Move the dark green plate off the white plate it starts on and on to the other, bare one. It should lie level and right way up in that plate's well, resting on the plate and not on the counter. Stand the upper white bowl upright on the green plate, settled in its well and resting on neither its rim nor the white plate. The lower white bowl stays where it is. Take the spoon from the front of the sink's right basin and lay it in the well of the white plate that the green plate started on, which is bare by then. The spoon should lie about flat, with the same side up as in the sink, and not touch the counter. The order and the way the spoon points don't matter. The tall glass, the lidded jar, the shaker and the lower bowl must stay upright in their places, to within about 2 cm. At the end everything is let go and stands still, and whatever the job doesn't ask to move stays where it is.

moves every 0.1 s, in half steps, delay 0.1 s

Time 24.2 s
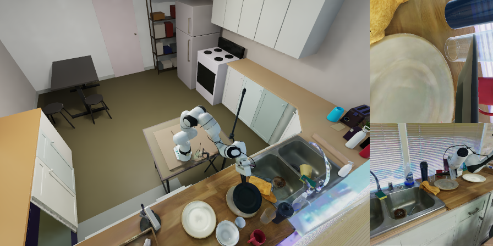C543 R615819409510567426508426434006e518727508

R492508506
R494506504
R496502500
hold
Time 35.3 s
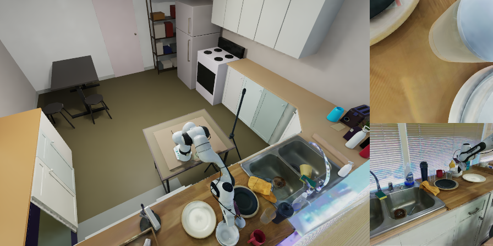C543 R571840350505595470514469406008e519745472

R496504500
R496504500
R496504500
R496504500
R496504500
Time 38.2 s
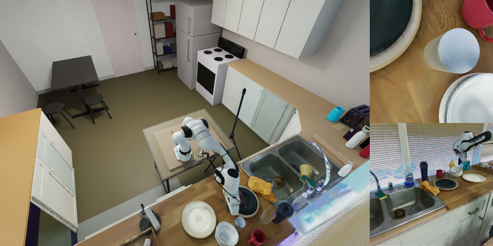C543 R574813358503595468509468406000e517737483

R508488510
R500492510
R494496508
R492498506
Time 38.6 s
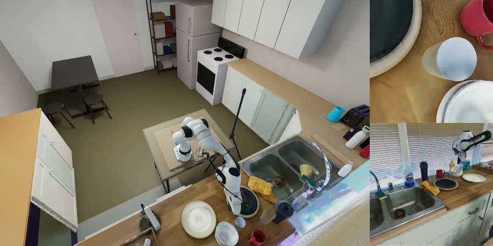C543 R577812358504594467511467406000e517736484

R492500506
R492502506
R494502504
R494502504
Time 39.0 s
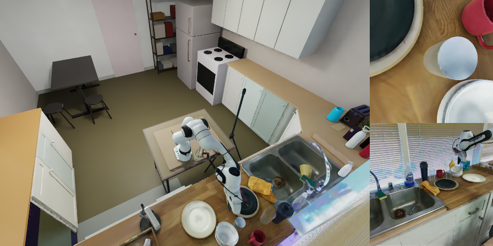C543 R576811359503594467511467406000e517736484

R496502502
R496502502
R492504498500492502534
R486504494500484502534
R478506485498472506523
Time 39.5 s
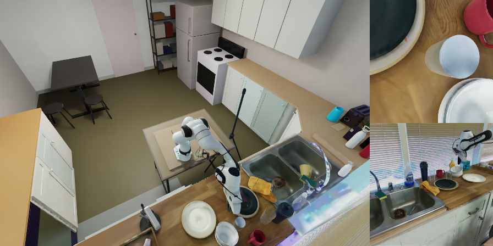C543 R575811359503595468514468406020e517736484

R473508477496462506500
R469512471494452508500
R469516465492444508500
R471518463492440508500
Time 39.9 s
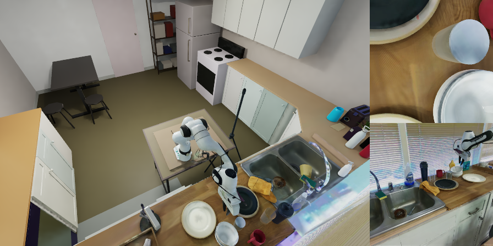C543 R569812356502594467535468412033e515736483

R473520463494438506500
R475520461494438506500
R477522459494438506500
R483524458494442506500
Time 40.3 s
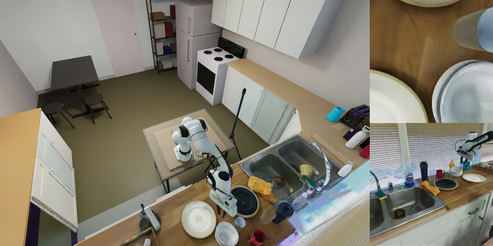C543 R561814351505594465564470429033e512736482

R491524460494448504500
R499524464496456502500
R505522468496462498500
R509530468496468496500
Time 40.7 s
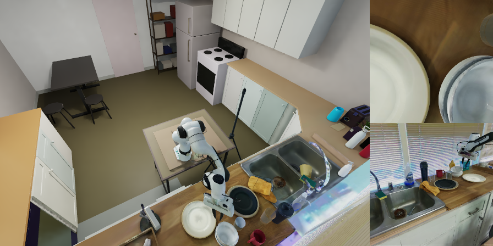C543 R555817348508594466583475450033e510737480

R511538468496474496500
R515542472496480494500
R519542475498484494500
R519530481498490492500
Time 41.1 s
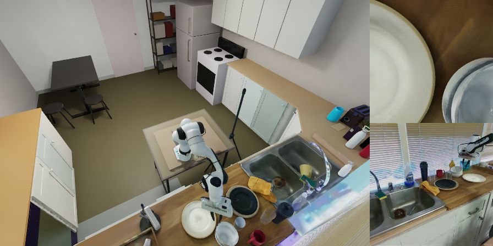C543 R554821346510593466590477463033e509738478

R520518483498494492500
R518508485498498492500
R516506488498500492500
R516504488500500492500
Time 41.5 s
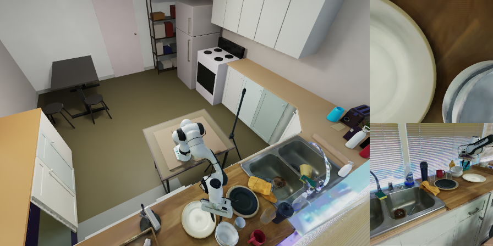C543 R555823346510593466591477466033e508740477

R516506486500500492500
R514506488500500492500
R510506488500500494500
R506504490
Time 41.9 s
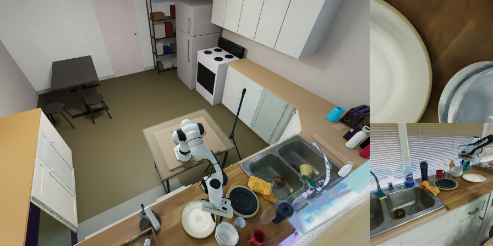C543 R556824345513593466591475466033e508740476

R504500492
R504496494
R504496496
hold
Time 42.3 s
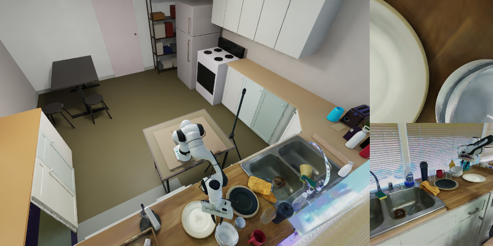C543 R556824344514593465590474466033e508741475

hold
hold
hold
hold
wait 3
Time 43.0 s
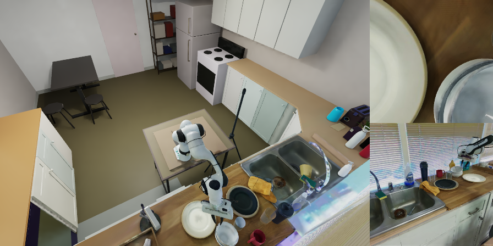C543 R557824344514593466590474466033e508741475

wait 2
R498512496
R496526492
R494540488500502500500
R492550484
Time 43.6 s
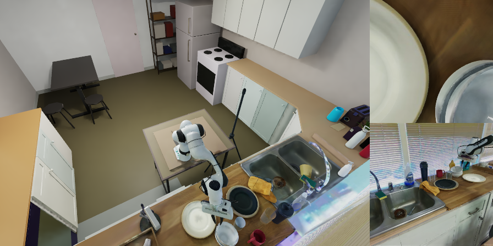C543 R557826344514593467590474466033e508741474

R493548478
R495544476
R497538474494502502500
R499534474494502502500
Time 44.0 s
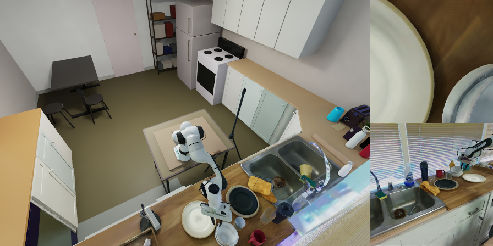C543 R556833343515594468590474465033e508744471

R501530476494502502500
R501526476494502504500
R499518480494502504500
R497510482492502504500
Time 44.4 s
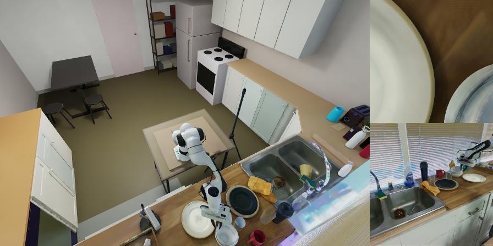C543 R557838341515594469590474465033e509746469

R496502484492502504500
R494500488492502504500
R494498488494502504500
R494500490494502504500
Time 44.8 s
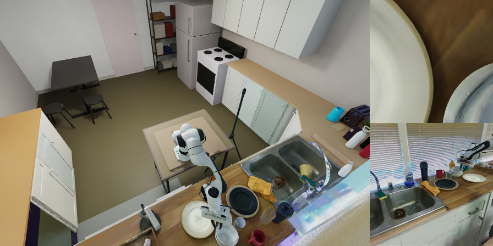C543 R557838340515593468590473465033e509747468

R496500492494502504500
R498502494
hold
hold
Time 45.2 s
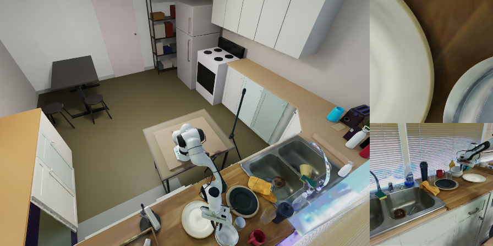C543 R557838339514593465590474466033e509747468

hold
hold
hold
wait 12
R498498502500500500466
